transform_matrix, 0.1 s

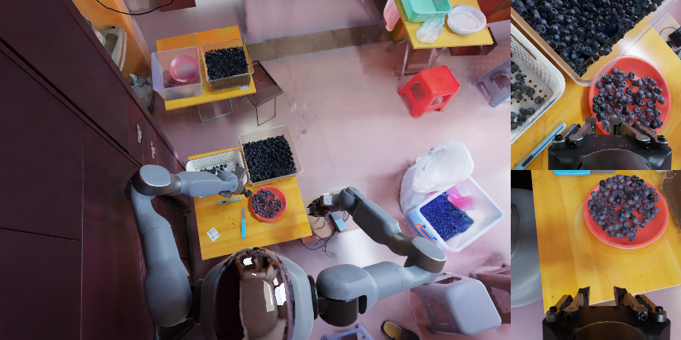R 340 -283 108, 2 42 -91, 100 -3 1, 33. L 434 18 130, 6 -30 -95, -55 -81 22, 21. Camera 73 -7 1459, 35 -1 -94, -4 -100 -1
right matrix: 0.023 0.999 0.023 0.340 0.906 -0.031 0.423 -0.283 0.423 0.011 -0.906 0.108; gripper: 0.033
left matrix: 0.832 -0.551 0.064 0.434 -0.510 -0.806 -0.300 0.018 0.217 0.217 -0.952 0.130; gripper: 0.021

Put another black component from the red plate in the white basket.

right matrix: 0.023 0.999 0.024 0.340 0.906 -0.031 0.422 -0.283 0.423 0.012 -0.906 0.108; gripper: 0.034
left matrix: 0.816 -0.576 0.043 0.428 -0.528 -0.774 -0.350 -0.003 0.235 0.264 -0.936 0.110; gripper: 0.015
